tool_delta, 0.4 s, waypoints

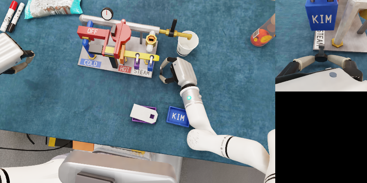R 86 719 242, -78 62 14, 15 -4 99, 24, tips -4 74 125, -2 121 131, -9 86 77, -27 85 72, -46 91 69. L -338 565 217, 15 98 14, 70 -20 68, 0, tips -2 84 129, 0 110 136, 10 86 85, 28 87 81, 46 93 78. Camera 755, -1 97 22, 100 1 0

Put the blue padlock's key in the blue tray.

R495499493500500500476i500500500 L500500500500500500500t500499500i500500500
